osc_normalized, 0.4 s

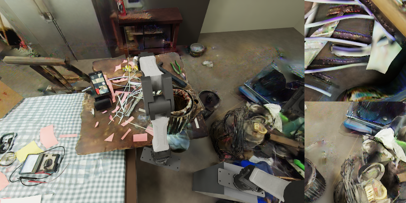R 310 -308 211, 70 -27 -66, -36 -93 1, 47. L 313 321 85, 13 -5 -99, 44 -89 10, 35. Camera -122 191 728, 51 15 -84, 27 -96 -1

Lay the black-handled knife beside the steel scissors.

[0.000, 0.000, 0.000, 0.000, 0.000, 0.000, -0.26, -0.232, 0.257, 0.032, 0.057, 0.084, -0.337, 0.04]
